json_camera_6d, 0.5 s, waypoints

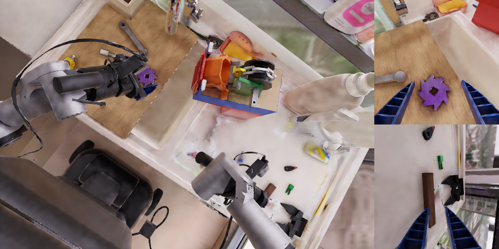R 255 255 722, 65 41 64, 56 32 -77, 28. L -130 -162 683, 55 -31 78, 49 87 -1, 82. Camera 743, 15 -8 -98
{"right": {"position": [0.255, 0.255, 0.722], "rotation": [0.518, -0.855, 0.018, 0.555, 0.320, -0.767], "gripper": 0.028}, "left": {"position": [-0.130, -0.162, 0.683], "rotation": [0.672, -0.386, -0.632, 0.493, 0.870, -0.008], "gripper": 0.082}}

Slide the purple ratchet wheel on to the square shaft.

{"right": {"position": [0.256, 0.255, 0.722], "rotation": [0.518, -0.855, 0.018, 0.554, 0.320, -0.768], "gripper": 0.028}, "left": {"position": [-0.141, -0.168, 0.695], "rotation": [0.685, -0.436, -0.584, 0.554, 0.832, 0.029], "gripper": 0.083}}
